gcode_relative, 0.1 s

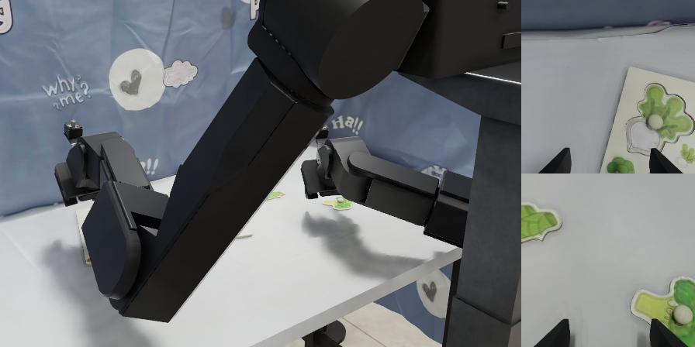R 384 -142 40, 64 -27 -72, -37 -93 2, 47. L 577 276 72, 69 1 -72, -1 -100 -3, 47. Camera -411 609 510, 74 -56 -37, -60 -80 0

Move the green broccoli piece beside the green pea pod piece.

T1 G91 G1 X-3.4 Y-8.2 Z-2.1 A0.2 B0.3 C-2.2 S48.2
T2 G91 G1 X-5.1 Y3.3 Z0.1 A0.1 B0.1 C0.4 S47.9
